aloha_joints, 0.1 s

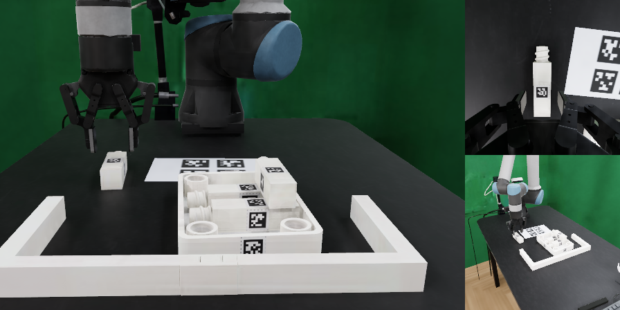R joints -227 -89 138 -140 -90 -229, 344 -175 62, 0 0 -100, -2 100 0, 48. Camera 1030 -74 232, -96 12 -27, 12 99 1
[-3.967, -1.547, 2.417, -2.440, -1.569, -3.992, 0.56]

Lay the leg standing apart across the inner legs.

[-3.966, -1.500, 2.432, -2.501, -1.571, -3.990, 0.56]
